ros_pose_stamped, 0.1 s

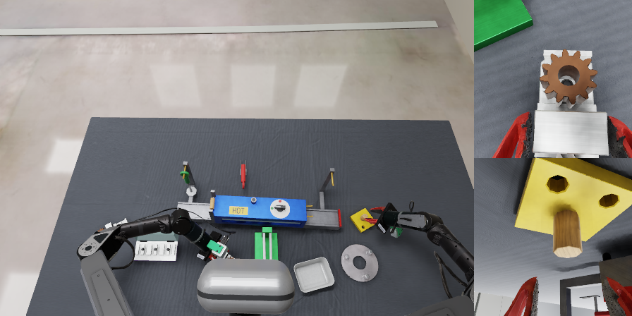R 446 -490 78, 37 44 -82, -77 64 -1, 42. L 301 82 69, -34 -55 -76, -85 53 0, 44. Camera 62 -3 1261, 48 2 -88, -1 -100 -2
right_pose: {position: {x: 0.4456, y: -0.4903, z: 0.0785}, orientation: {x: -0.406, y: 0.862, z: 0.126, w: 0.274}}
right_gripper: {position: 0.0419}
left_pose: {position: {x: 0.3007, y: 0.0824, z: 0.0687}, orientation: {x: 0.455, y: -0.822, z: 0.166, w: 0.300}}
left_gripper: {position: 0.0440}

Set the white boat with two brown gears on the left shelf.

right_pose: {position: {x: 0.4457, y: -0.4903, z: 0.0784}, orientation: {x: -0.406, y: 0.862, z: 0.126, w: 0.275}}
right_gripper: {position: 0.0424}
left_pose: {position: {x: 0.3027, y: 0.0814, z: 0.0891}, orientation: {x: 0.452, y: -0.822, z: 0.173, w: 0.300}}
left_gripper: {position: 0.0000}
